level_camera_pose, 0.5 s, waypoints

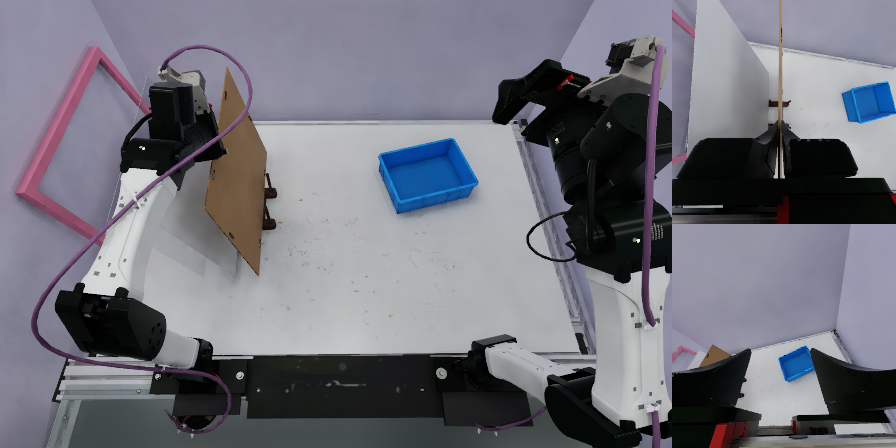R 285 405 454, 4 -2 100, 95 30 -4, 93. L -245 637 569, 5 56 82, 99 -16 5, 3. Camera 946, 0 86 51, 100 0 0
R571601364504498600595530496093 L439659392505556582599484505003

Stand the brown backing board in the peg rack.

L440660391506554584598483504000
